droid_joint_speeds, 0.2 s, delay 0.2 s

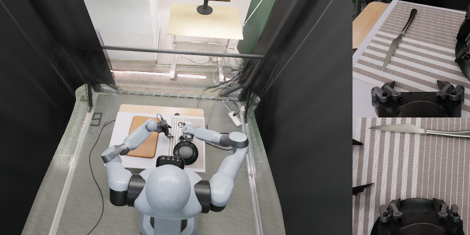R joints 9 62 -78 85 141 -23 52, 471 -92 12, 13 1 -99, 6 -100 0, 71. L joints 24 -62 26 -69 -11 29 41, 543 23 8, 20 -54 -81, -94 -34 -1, 90. Camera -84 -15 1417, 48 1 -88, 7 -100 3

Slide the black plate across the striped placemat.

[-0.05, -0.13, -0.05, 0.33, -0.05, 0.21, 0.09, 0.22, 0.00, 0.00, 0.00, 0.00, 0.00, 0.00, 0.00, 0.00]
